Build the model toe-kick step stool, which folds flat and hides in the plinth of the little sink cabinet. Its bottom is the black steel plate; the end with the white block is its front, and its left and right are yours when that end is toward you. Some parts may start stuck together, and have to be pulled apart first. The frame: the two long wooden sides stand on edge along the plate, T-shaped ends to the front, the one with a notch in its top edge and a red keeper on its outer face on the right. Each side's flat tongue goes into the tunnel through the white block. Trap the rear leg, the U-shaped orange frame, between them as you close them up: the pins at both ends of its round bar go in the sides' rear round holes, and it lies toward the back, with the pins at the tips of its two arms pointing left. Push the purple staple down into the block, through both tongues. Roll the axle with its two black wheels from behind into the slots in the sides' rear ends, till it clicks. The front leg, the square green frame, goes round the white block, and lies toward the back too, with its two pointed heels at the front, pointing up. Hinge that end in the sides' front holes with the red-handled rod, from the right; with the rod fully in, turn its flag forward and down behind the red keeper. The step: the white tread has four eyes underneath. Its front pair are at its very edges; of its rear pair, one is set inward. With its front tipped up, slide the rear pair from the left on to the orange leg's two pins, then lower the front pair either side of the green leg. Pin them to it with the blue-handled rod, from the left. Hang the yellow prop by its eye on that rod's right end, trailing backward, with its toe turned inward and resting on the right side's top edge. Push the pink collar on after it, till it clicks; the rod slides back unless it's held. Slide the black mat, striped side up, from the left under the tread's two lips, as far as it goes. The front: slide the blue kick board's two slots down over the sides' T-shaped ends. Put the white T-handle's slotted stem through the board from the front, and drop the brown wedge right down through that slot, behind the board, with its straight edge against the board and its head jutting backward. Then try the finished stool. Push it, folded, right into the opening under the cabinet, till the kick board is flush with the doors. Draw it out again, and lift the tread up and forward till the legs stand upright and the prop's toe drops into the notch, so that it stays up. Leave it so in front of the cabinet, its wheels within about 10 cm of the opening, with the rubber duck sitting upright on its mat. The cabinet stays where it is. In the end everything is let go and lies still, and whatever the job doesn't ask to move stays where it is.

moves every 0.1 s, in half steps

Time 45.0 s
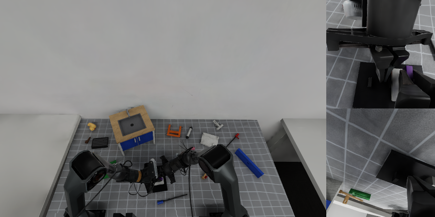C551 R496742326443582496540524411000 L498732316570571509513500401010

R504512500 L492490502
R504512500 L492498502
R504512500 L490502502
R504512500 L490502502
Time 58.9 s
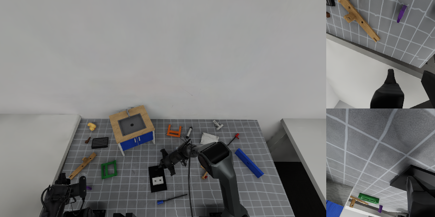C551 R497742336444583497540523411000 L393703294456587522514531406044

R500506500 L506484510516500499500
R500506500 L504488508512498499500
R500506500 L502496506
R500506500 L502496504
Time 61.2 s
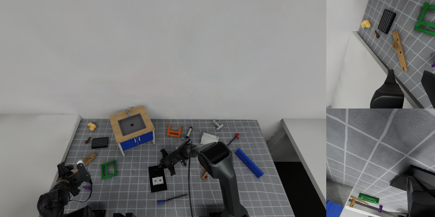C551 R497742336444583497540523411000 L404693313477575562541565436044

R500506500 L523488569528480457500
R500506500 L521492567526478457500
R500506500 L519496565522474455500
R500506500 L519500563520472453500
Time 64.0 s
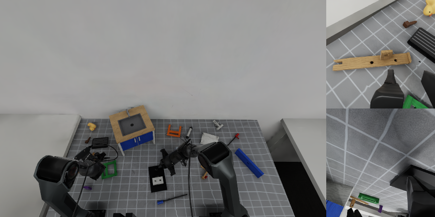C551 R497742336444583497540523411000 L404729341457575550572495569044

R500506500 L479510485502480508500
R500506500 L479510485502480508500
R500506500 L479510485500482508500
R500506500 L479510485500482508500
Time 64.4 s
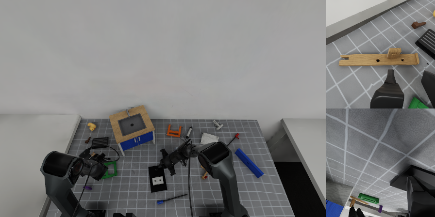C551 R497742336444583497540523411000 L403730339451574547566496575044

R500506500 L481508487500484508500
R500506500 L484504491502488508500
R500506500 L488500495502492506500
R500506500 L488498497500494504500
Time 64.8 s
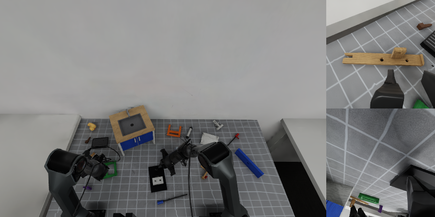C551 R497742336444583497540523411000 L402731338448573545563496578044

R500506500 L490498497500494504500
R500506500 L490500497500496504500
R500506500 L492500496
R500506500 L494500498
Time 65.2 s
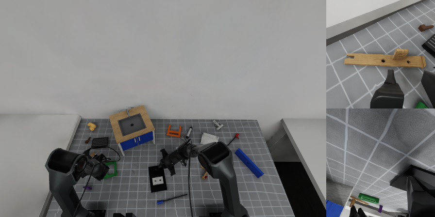C551 R497742336444583497540523411000 L401731338447572545562497579044

R500506500 L496500498
R500506500
R500506500
R500506500
R500506500
R500506500
R500506500
R500506500 L500500498498498502500
R500506500
R500506500
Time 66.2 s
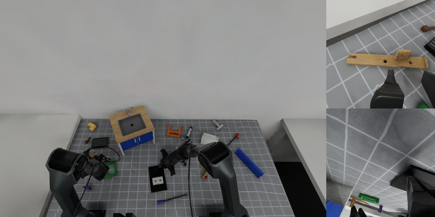C551 R497742336444583497540523411000 L400731337445572543560498580044

R500506500
R500506500 L502500504
R500506500
R500506500
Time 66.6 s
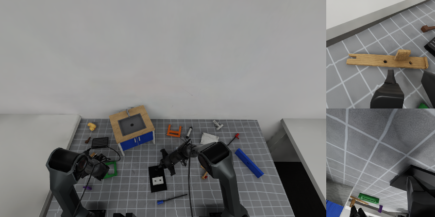C551 R497742336444583497540523411000 L400731337445572543560498580044

R500506500
R500506500
R500506500
R500506500
R500506500
R500506500
R500506500
R500506500 L481506511
R500506500 L463510522
R500506500 L465510522
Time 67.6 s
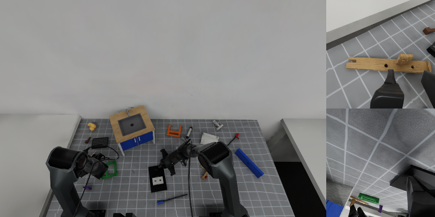C551 R497742336444583497540523411000 L397732339444571542560499580044

R500506500 L473516521
R500506500 L479520519
R500506500 L483520517
R500506500 L485518515
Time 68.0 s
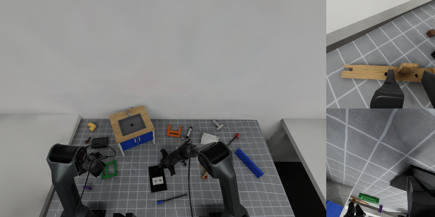C551 R497742336444583497540523411000 L394735341445572543561500580044

R500506500 L487516513
R500506500 L487512513
R500506500 L487510511
R500506500 L487510511
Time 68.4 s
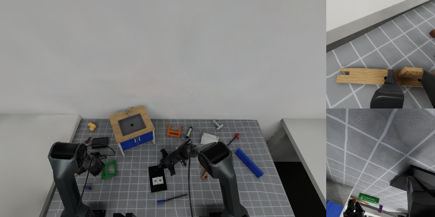C551 R497742336444583497540523411000 L392738343445572542561499579044

R500506500 L487512511
R500506500 L488510509
R500506500 L492504506
R500506500 L496500504
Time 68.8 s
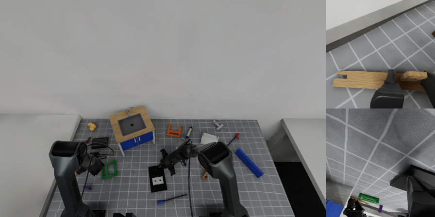C551 R497742336444583497540523411000 L391739344445572542561499579044

R500506500 L498498504
R500506500 L496498504
R500506500 L496500502
R500506500
R500506500 L500500502502500500460
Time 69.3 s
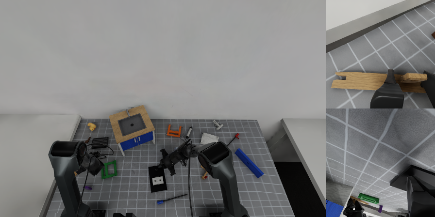C551 R497742336444583497540523411000 L390739344445572543561498580036

R500506500 L500500500502500500460
R500506500 L500500500500500500472
R500506500 L500500498500500500479
R500506500 L500500498500500500479
R500506500 L500500498500500500479
R500506500
R500506500
R500506500
R500506500
R500506500
R500506500
R500506500
R500506500
R500506500
R500506500
R500506500
R500506500
R500506500
R500506500 L500486500
R500506500 L500470500
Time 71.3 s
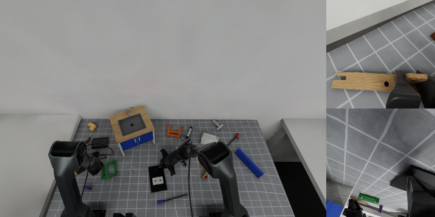C551 R497742336444583497540523411000 L390738345445571544561498579022

R500506500 L500458500
R500506500 L502454498
R500506500 L510468507502500492490
R500506500 L521482517505502486490
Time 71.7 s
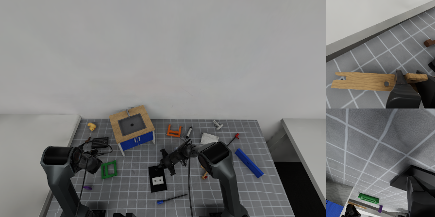C551 R497742336444583497540523411000 L391732345446571545561497579022

R500506500 L538486536513508473490
R500506500 L551480554520510463490
R500506500 L563470565522514457490
R500506500 L569464565522516455490
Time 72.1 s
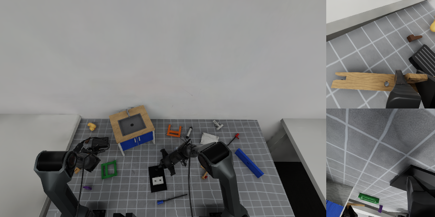C551 R497742336444583497540523411000 L398730351462576553562478576022

R500506500 L571454559518518455490
R500506500 L573448550516518455490
R500506500 L572436536510520455490
R500506500 L571428524504522456490
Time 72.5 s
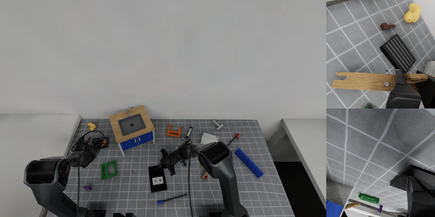C551 R497742336444583497540523411000 L409723358487579560560458568022

R500506500 L554416493490520460490
R500506500 L538406464480516465490
R500506500 L499410430467506486490
R500506500 L467418410460500502490
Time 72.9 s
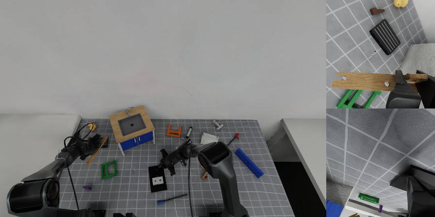C551 R497742336444583497540523411000 L413709352505586551557455569022

R500506500 L454436416463506518490
R500506500 L454450430469518526490
R500506500 L472466455477530525490
R500506500 L483474473483538523490
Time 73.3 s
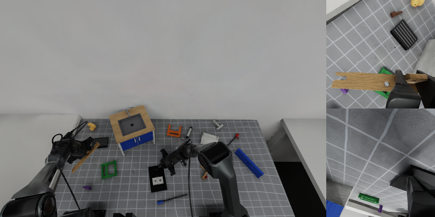C551 R497742336444583497540523411000 L407703341498593535567475570022

R500506500 L495482488489546519490
R500506500 L502484496491548514490
R500506500 L512488499493550512490
R500506500 L520494499490550508490
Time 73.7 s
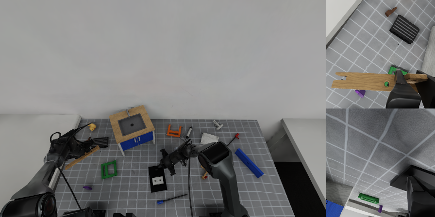C551 R497742336444583497540523411000 L407701340498595531585485551022

R500506500 L532500492488548505490
R500506500 L539506488486548503490
R500506500 L557510475482548499490
R500506500 L566514467478548495490
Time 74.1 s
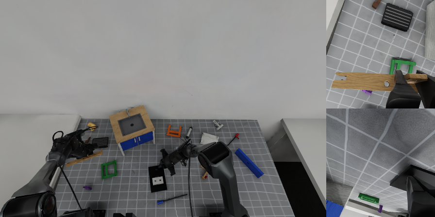C551 R497742336444583497540523411000 L412703337503597523595490529022

R500506500 L572518454474540493490
R500506500 L575520444472534491490
R500506500 L567520445474528491490
R500506500 L563518437472526491490
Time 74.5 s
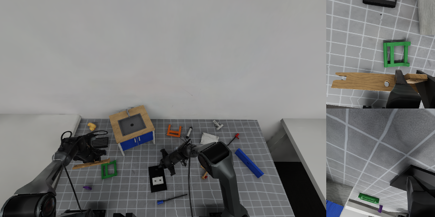C551 R497742336444583497540523411000 L422706330509599510599490513022

R500506500 L563516431472526491490
R500506500 L557514433472524491490
R500506500 L556514427470524494490
R500506500 L556512423468526494490
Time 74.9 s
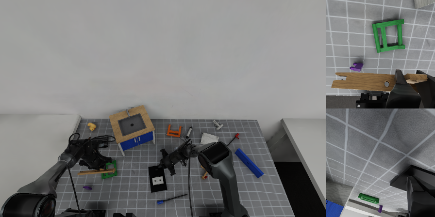C551 R497742336444583497540523411000 L430708320512599495599488502022

R500506500 L549510429472522495490
R500506500 L547520432468522498490
R500506500 L551528429462524500490
R500506500 L541524444468518500490
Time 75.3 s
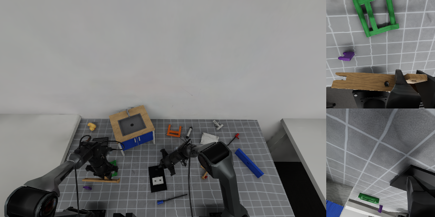C551 R497742336444583497540523411000 L437712311510597479599488491022

R500506500 L540536454468512504490
R500506500 L540550462468510508490
R500506500 L540554466468510508490
R500506500 L539562472474508509490
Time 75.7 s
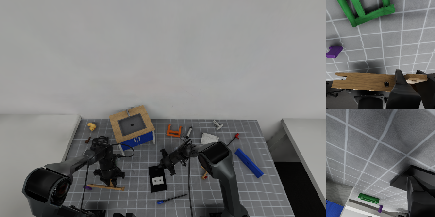C551 R497742336444583497540523411000 L442720305503592462599491486022

R500506500 L537568476477506511490
R500506500 L535568482481504513490
R500506500 L527552487487502511490
R500506500 L522542493490502506490
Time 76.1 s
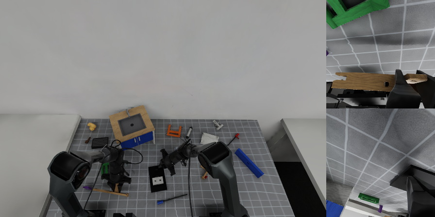C551 R497742336444583497540523411000 L445731301495588453599497484022

R500506500 L518536495494500502490
R500506500 L516534495494500502490
R500506500 L514528495
R500506500 L514522495
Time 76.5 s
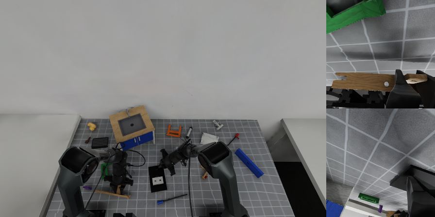C551 R497742336444583497540523411000 L446737301493587451599499483022

R500506500 L512518497
R500506500 L510516498
R500506500 L510514496
R500506500 L508514496
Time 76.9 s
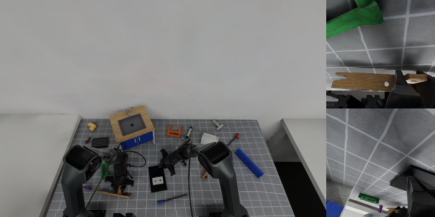C551 R497742336444583497540523411000 L447740301493587452599499484022

R500506500 L508514496
R500506500 L508508494
R500506500 L508502494
R502506500 L508500494
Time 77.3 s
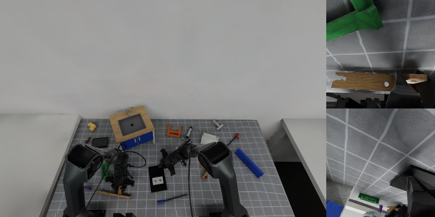C551 R497742336444583497540523411000 L447741301493587452599499484022

R500506500 L508500494
R500506500 L508500494
R500506500 L506500494
R500506500 L504500496
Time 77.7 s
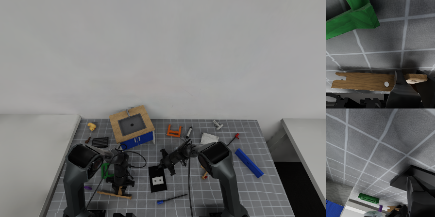C551 R497742336444583497540523411000 L447741301493587451599499484022

R500506500
R502506500
R500506500
R500506500
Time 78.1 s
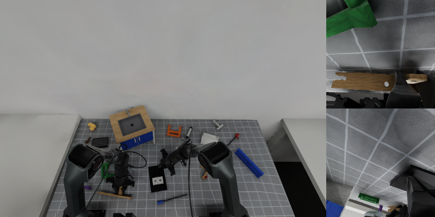C551 R497742336444583497540523411000 L448741301493587451599499484022

R500506500
R500506500
R500506500
R500506500
R500506500 L500500500500500500514
R502506500 L500500500498500500513
R500506500 L500500500500500500510
R500506500 L496500502
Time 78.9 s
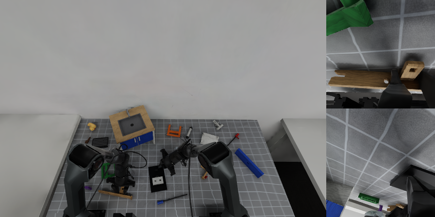C551 R497742336444583497540523411000 L448741300494586450599498485033

R500506500 L496500502
R500506500 L496500502
R500506500 L497484510
R500506500 L499470518
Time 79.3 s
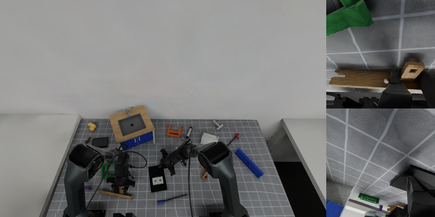C551 R497742336444583497540523411000 L448741300493586450599498484033

R500506500 L501456526
R500506498 L501446530
R502506500 L499456520502506500500
R500506500 L494468508504514498500
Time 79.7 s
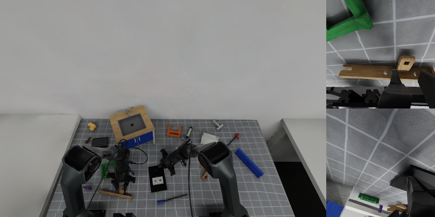C551 R497742336444583497540523411000 L449736304493586450598498482033

R500506498 L492476498508526496500
R500506500 L492478494510538494500
R502506500 L489480489510546492500
R500506498 L490482491510548492500
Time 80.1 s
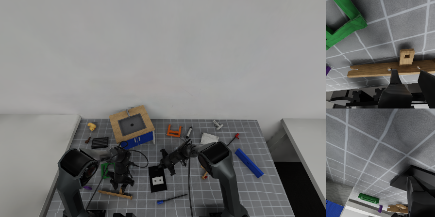C551 R497742336444583497540523411000 L447733302486588455593495463033

R500506500 L490482495510548492500
R500506500 L492482496512548491500
R500506498 L492482496512548491500
R502506498 L492484496511548489500
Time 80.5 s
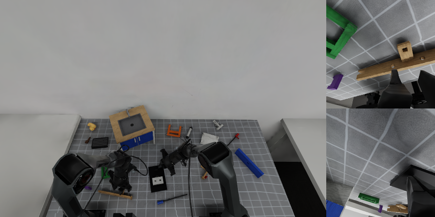C551 R497742336444583497540523411000 L446731301480591463579493440033

R500506500 L492484496510548492500
R500506498 L492484496510548492500
R500506498 L492484498510548492500
R500506498 L494486498510548492500
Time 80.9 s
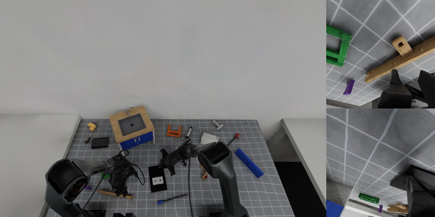C551 R497742336444583497540523411000 L444730300475593472560492421033

R502506498 L494486498510550492500
R500506498 L494486498510550494500
R500506498 L494486500510550494500
R502506498 L494486500508548494500
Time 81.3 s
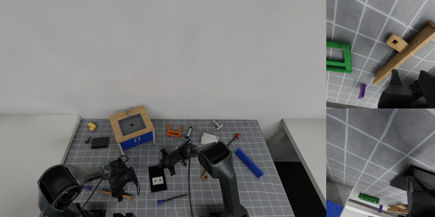C551 R497742336444583497540523411000 L443728299472594482536493407033

R500506498 L496486500508548494500
R500506498 L496486500508548494500
R500506498 L496488502508548494500
R500506498 L496488502508550496500
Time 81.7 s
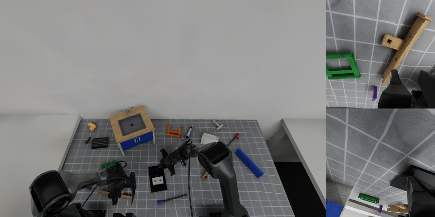C551 R497742336444583497540523411000 L442727298471595492510494401033

R500506498 L498488502510550496500
R500506498 L498488502510550496500
R502506498 L500490502508534496500
R500506498 L500492504504518496500
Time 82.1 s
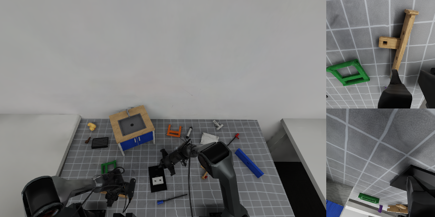C551 R497742336444583497540523411000 L442726298472596501487497401033

R500506498 L502494504504506496500
R500506498 L502496504
R500506498 L502496502
R500506498 L500494502
